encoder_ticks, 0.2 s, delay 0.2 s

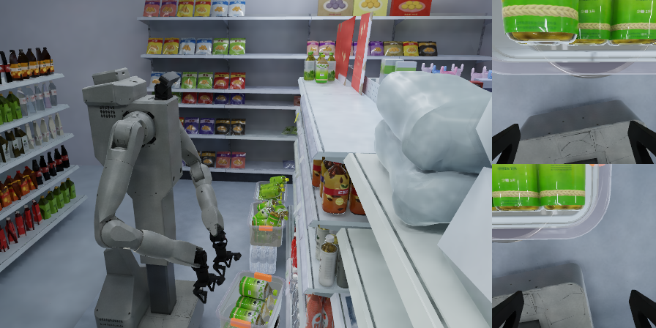R joints 4 -41 44 88 -84 -26 -45, 339 -259 -830, 20 -4 -98, -22 -98 0, 89. L joints 24 18 -79 -71 89 26 -50, 383 -41 -841, 19 -5 -98, -20 -98 1, 89. Torso joints -238. Base. Camera 714 -1693 385, -12 93 -34, 99 13 0
2097,1586,2549,3047,1092,1756,1539,89,2317,2255,1145,1238,3064,2346,1482,89,-238,0,0,2048

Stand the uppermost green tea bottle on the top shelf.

2097,1586,2549,3047,1091,1757,1539,89,2317,2255,1145,1238,3064,2346,1482,89,-238,20,0,2048
